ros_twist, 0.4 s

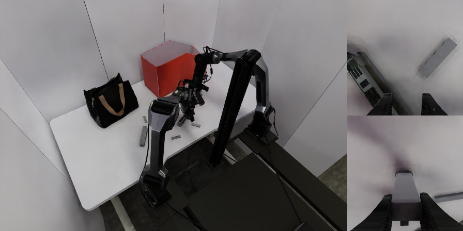R 330 -134 101, -14 28 -95, -91 -42 1, 23. L 247 -42 73, 6 -24 -97, -97 23 -11, 23. Camera -331 437 992, 53 -35 -78, -55 -84 0

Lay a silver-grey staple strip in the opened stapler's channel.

right_twist: {linear: {x: 0.000, y: 0.000, z: 0.000}, angular: {x: 0.00, y: 0.00, z: 0.00}}
right_gripper: {position: 0.017}
left_twist: {linear: {x: -0.019, y: -0.024, z: -0.009}, angular: {x: 0.19, y: 0.03, z: -0.69}}
left_gripper: {position: 0.024}
